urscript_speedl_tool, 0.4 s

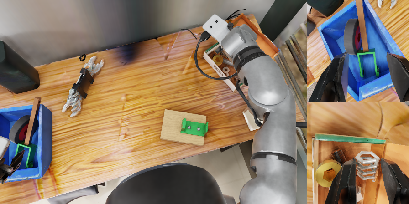R 216 655 389, 10 90 42, 69 -37 62, 29. L -322 570 76, 3 77 64, 90 25 -35, 46. Camera 698, 0 95 31, 100 0 0

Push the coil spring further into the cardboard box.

speedl(in_tool([0.001, 0.001, -0.001, 0.00, 0.00, 0.00]), a=5) # right
rq_move(120) # right
speedl(in_tool([0.000, 0.000, 0.000, 0.00, 0.00, 0.00]), a=5) # left
rq_move(109) # left
